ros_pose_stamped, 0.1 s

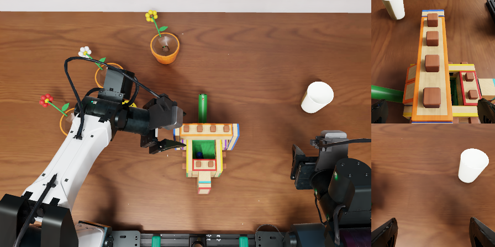R 207 -245 224, 81 1 -58, 2 -100 0, 61. L 264 44 194, 0 -85 -52, -100 0 1, 75. Camera 24 31 901, 34 0 -94, 0 -100 0
right_pose: {position: {x: 0.2073, y: -0.2450, z: 0.2239}, orientation: {x: -0.889, y: -0.010, z: -0.457, w: 0.003}}
right_gripper: {position: 0.0606}
left_pose: {position: {x: 0.2640, y: 0.0441, z: 0.1937}, orientation: {x: 0.619, y: -0.616, z: 0.344, w: 0.347}}
left_gripper: {position: 0.0747}

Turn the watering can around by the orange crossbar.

right_pose: {position: {x: 0.2073, y: -0.2449, z: 0.2239}, orientation: {x: -0.889, y: -0.010, z: -0.457, w: 0.003}}
right_gripper: {position: 0.0615}
left_pose: {position: {x: 0.2656, y: 0.0232, z: 0.1941}, orientation: {x: 0.612, y: -0.612, z: 0.351, w: 0.357}}
left_gripper: {position: 0.0757}
